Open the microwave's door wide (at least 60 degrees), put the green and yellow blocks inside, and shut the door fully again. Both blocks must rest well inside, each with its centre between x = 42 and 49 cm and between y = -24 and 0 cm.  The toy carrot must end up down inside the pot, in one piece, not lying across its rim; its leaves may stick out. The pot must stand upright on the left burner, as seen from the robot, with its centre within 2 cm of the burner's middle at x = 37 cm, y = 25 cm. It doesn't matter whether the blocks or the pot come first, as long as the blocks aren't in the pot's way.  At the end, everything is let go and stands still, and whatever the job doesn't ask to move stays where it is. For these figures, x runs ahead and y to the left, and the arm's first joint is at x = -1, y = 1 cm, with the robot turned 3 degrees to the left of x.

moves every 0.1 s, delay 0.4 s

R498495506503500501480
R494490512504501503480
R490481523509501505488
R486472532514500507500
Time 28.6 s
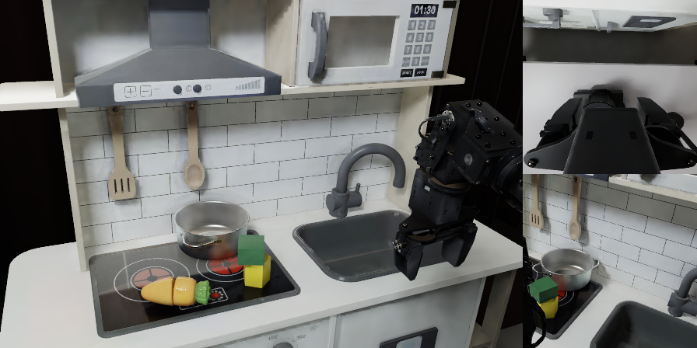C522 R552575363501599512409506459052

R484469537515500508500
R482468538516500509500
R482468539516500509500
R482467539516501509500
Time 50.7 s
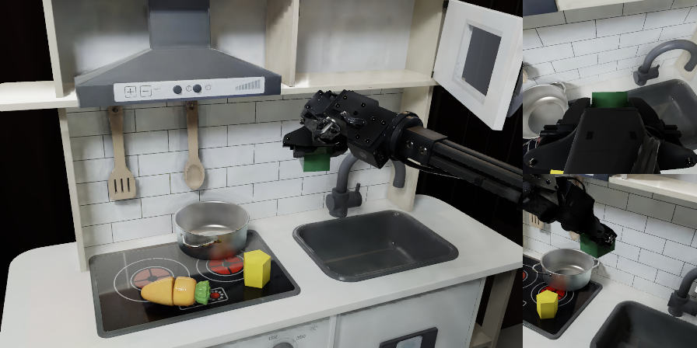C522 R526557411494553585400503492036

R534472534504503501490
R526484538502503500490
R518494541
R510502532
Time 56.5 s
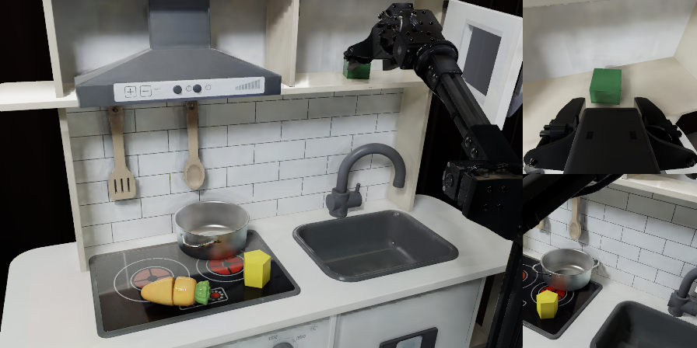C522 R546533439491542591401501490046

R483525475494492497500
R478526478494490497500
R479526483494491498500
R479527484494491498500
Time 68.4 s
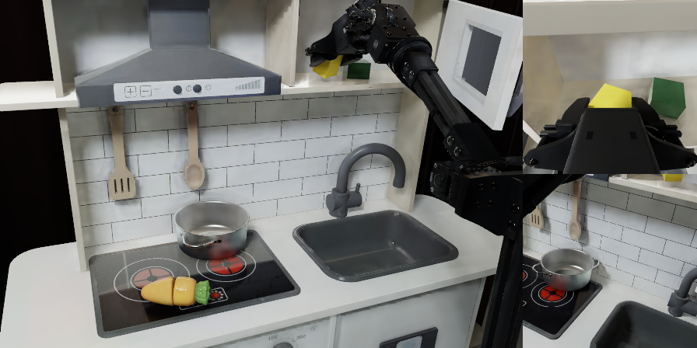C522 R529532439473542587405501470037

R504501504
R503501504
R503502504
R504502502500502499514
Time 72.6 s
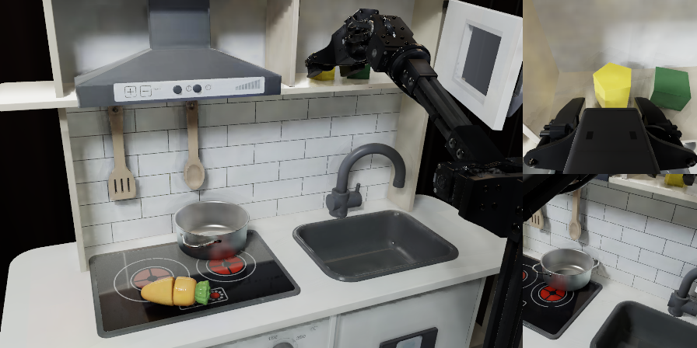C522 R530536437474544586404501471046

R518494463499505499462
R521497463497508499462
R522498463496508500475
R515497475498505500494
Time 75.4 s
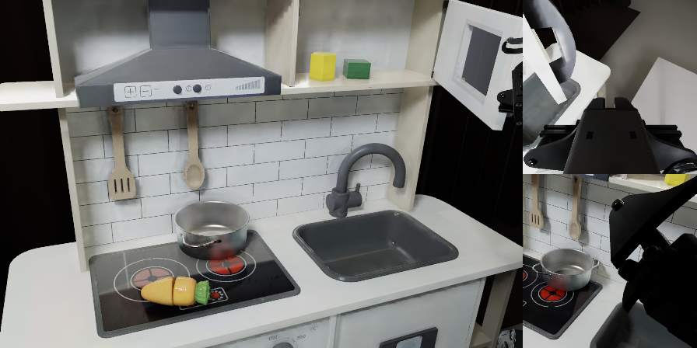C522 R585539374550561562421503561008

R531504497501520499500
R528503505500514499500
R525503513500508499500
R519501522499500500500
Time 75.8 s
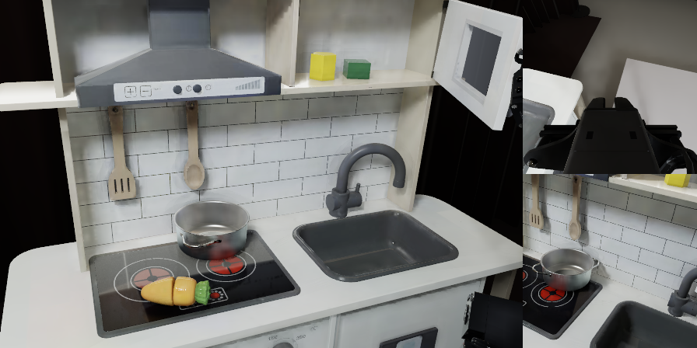C522 R596540373567558547441501581008

R513497527499494501500
R507495531500488501500
R504495533500485501500
R494495526501484501500
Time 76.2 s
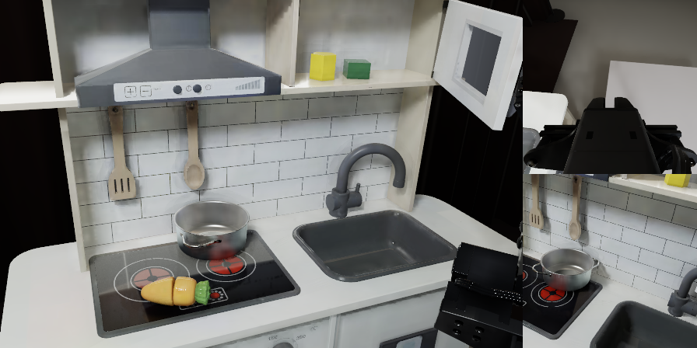C522 R605543377572558537454502589008

R485495519501484500500
R474493510502483499500
R465492505504482498500
R474492502504488498500
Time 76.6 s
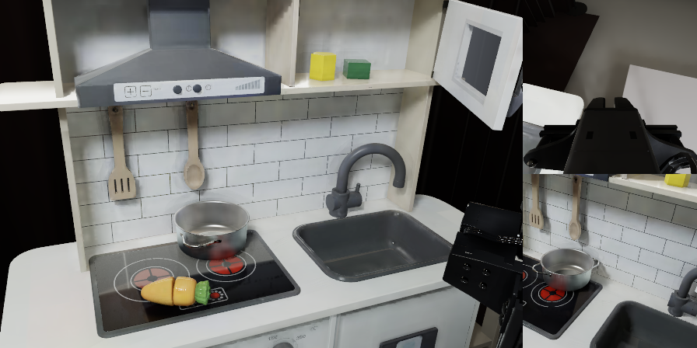C522 R606543389563561548438502579008

R472494500503487498500
R466496502502483499500
R472496500502487499500
R472495500503487499500
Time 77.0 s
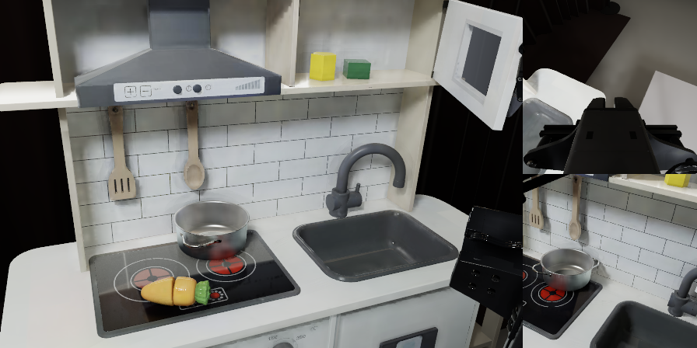C522 R598542394552560561423501564008

R465496501503483499500
R472496501502487499500
R472495502503487499500
R466496506503483499500
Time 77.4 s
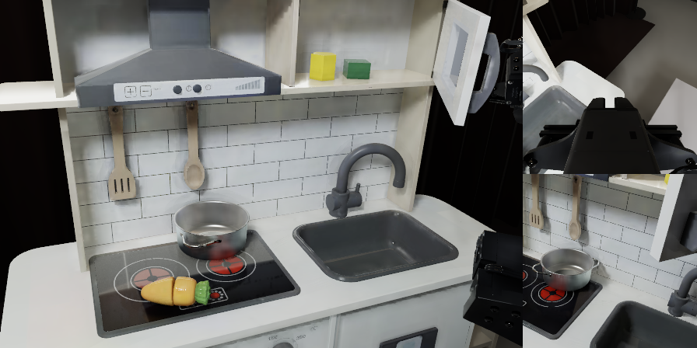C522 R588541395541558570413501550008

R473497504502486499500
R473497508502487499500
R469497512503484499500
R473498511503486500500
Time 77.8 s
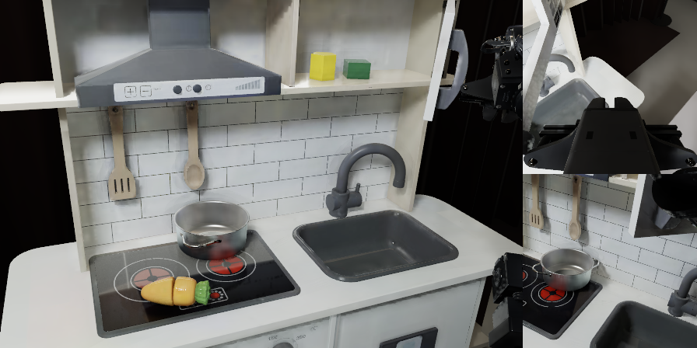C522 R577540397528556578406501533008

R474497513503487501500
R471499518502484500500
R474499516501486500500
R475498517502488500500
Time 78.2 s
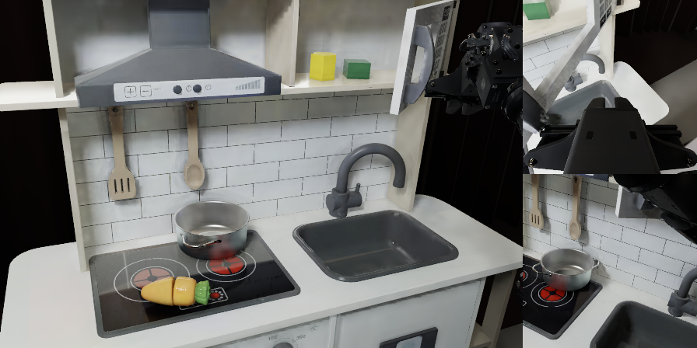C522 R566539400513553584401501514008

R471494520504486500500
R474495518503488500500
R476495520503491500500
R474494525504491500500
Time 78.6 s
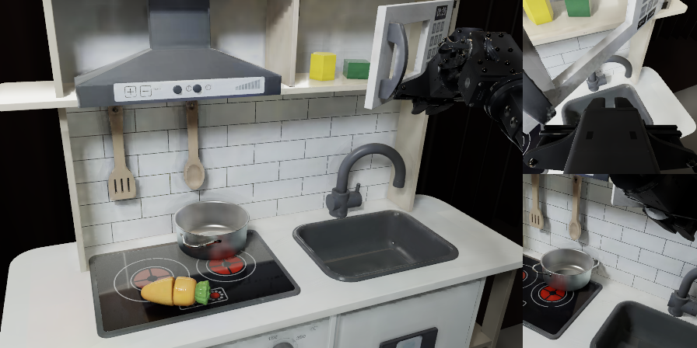C522 R557541406497553585400501496008

R480494519503493501500
R481496520503495501500
R479494524504496501500
R479494526503496500500
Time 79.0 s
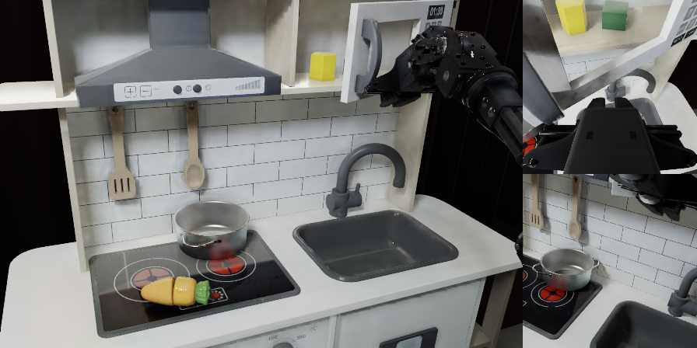C522 R547540414485550585402502482008

R483496524502496500500
R488497521
R490496518
R491496516
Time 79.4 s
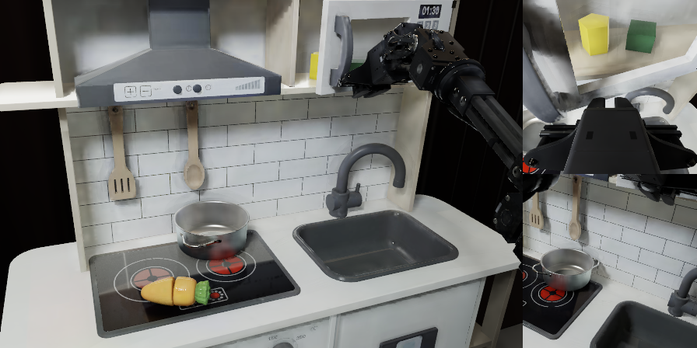C522 R539540423478547585403501474008

R491496515501499500500
R495497509
R497497505
R500495496
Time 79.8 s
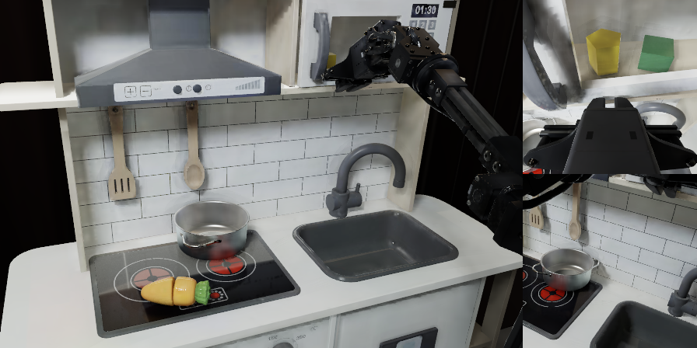C522 R534540430475547585404501472008

R503494489
R503493489
R505492487
R506492487
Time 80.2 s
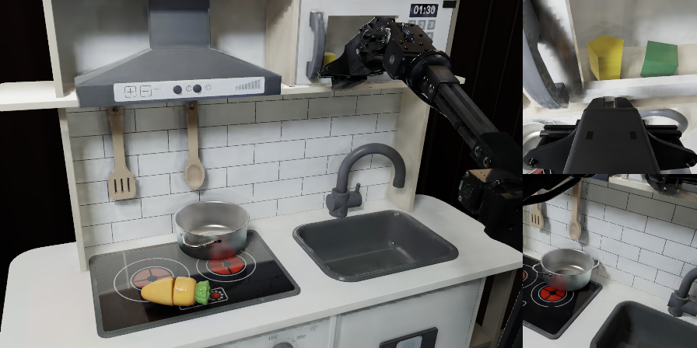C522 R534539432475547585404501471008

R505494488
R504495489
R504496490
R504496490
R505496490
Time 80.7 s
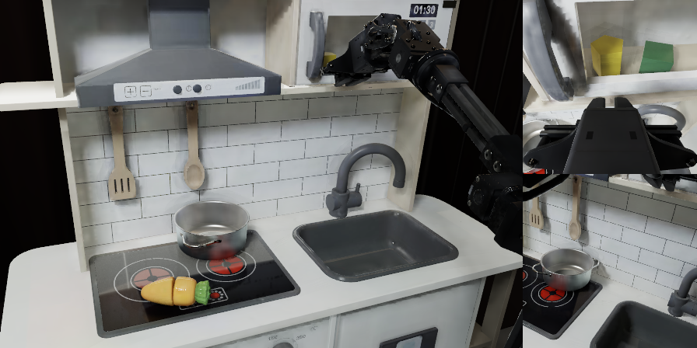C522 R534537428475546585404501471008

R505497492
R504497495
R504498497
R503499498
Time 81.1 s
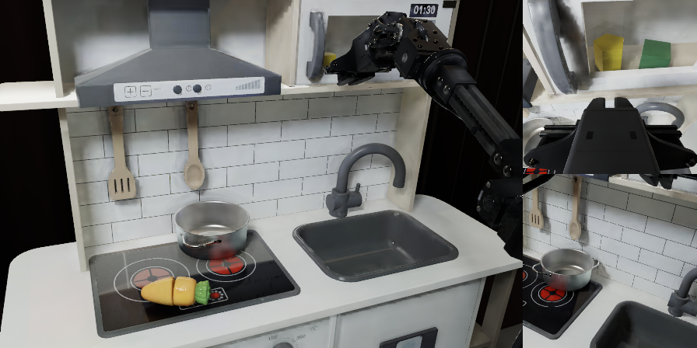C522 R535536425474545585404501471008

R503499498
R503498497
R503498497
R503499498
R503498498
R503498497
R503498497
R503498498
R504498498
R503498498
R503498498
R503498498
R503498498
R503498498
R503498498
R502499499
hold
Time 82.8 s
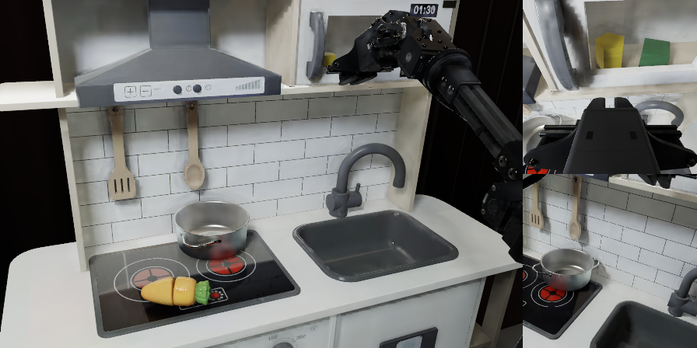C522 R535536424474545585404501470008

hold
hold
hold
R496505497499497498540
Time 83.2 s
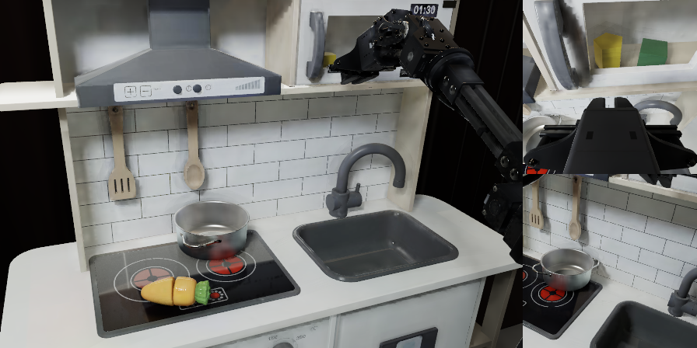C522 R536535424474545586404501471008

R491509494498494497540
R483516488497490497532
R476521483496486496512
R481513488498490497500
R480513488498489497500
R475518484497486496500
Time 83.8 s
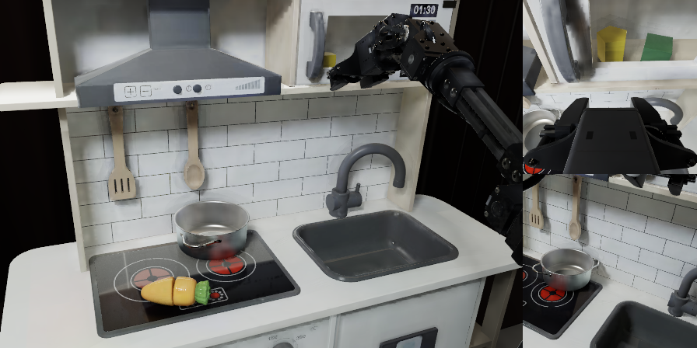C522 R535538422472547584406503467044

R477517485497488497500
R476516485497487497500
R474520483497485496500
R477517485497488496500
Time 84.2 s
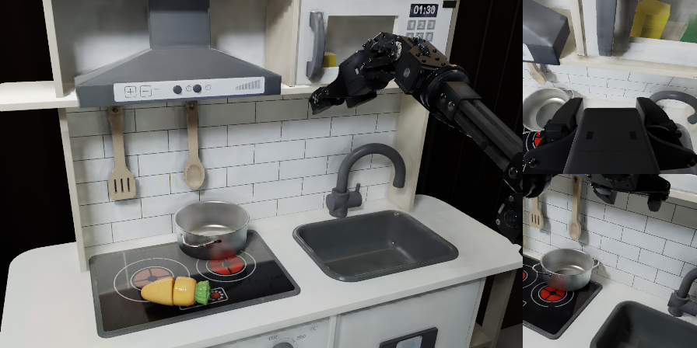C522 R528545418463553576412507453051

R477518485497487496500
R474520482497485495500
R477518485496488497500
R476519485496487496500
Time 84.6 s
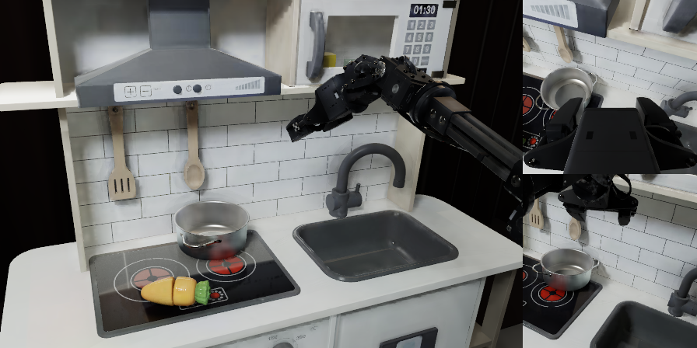C522 R520553412454559567422509438051

R474523483496485495500
R477520484496487496500
R477521485495487496500
R474525483495485494500
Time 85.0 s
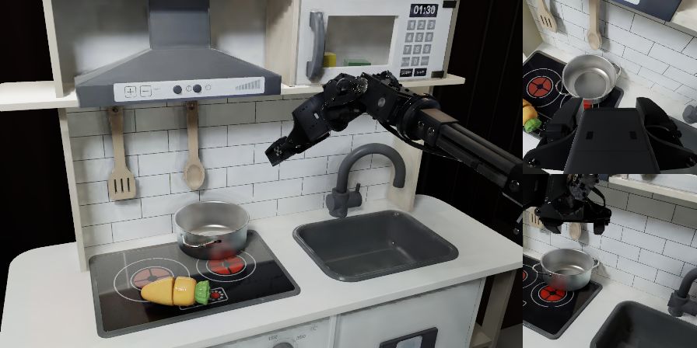C522 R512559407448563557434511426051

R477523485495487495500
R476523484495487495500
R474525482495485495500
R477523484495487495500
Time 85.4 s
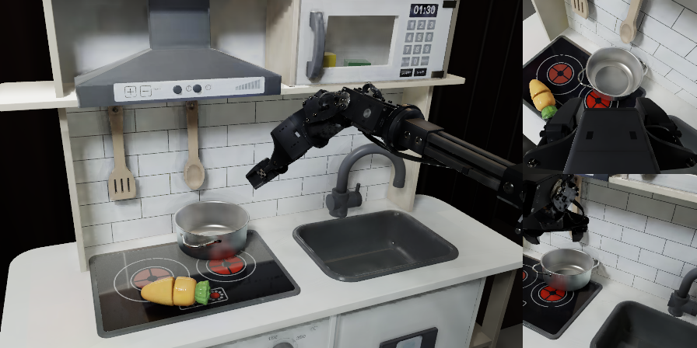C522 R504566401443568545448512415051

R478524484495487495500
R476524482495486494500
R477523484495488495500
R480520486496489496500
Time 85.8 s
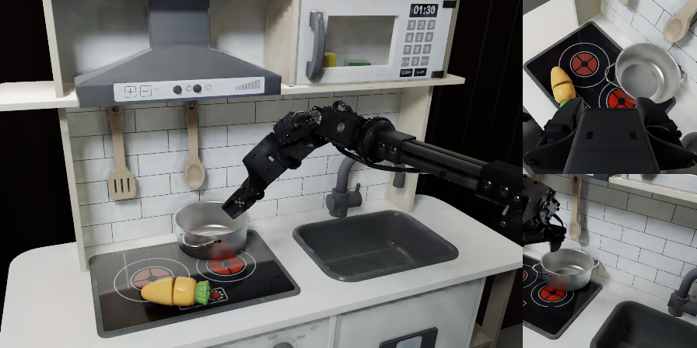C522 R496574395441574531464511407051

R482516488497490496500
R484514489497491496500
R486512490498492497500
R488508493499494499500
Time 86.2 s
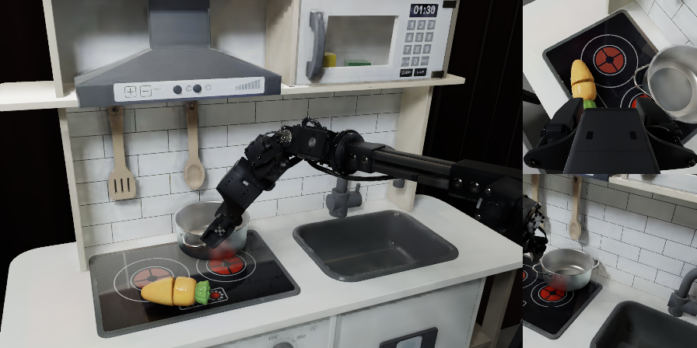C522 R489582390442579518480507402051

R489506494499495499500
R490505495499495499500
R489505495499495499500
R489504495499496499500
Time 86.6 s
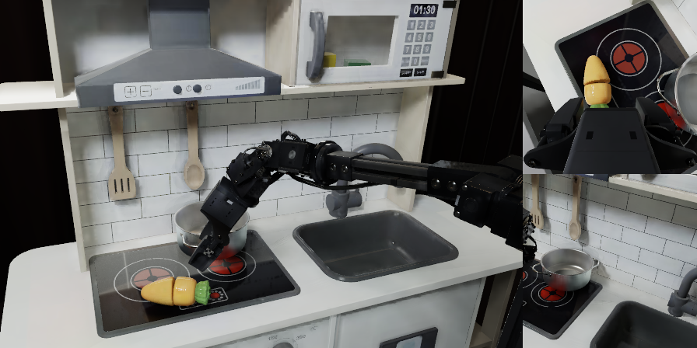C522 R485588386445583509490504401051

R489503495500496500500
R491501497500496500500
R493499498
R494498499
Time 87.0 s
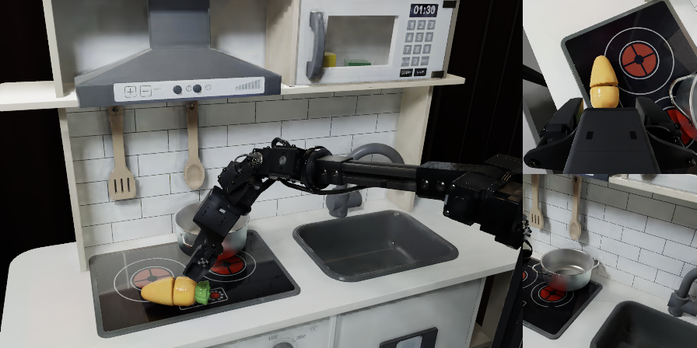C522 R483591384446584505495503400051

R494498499
R494498499
R494498499
R495498499
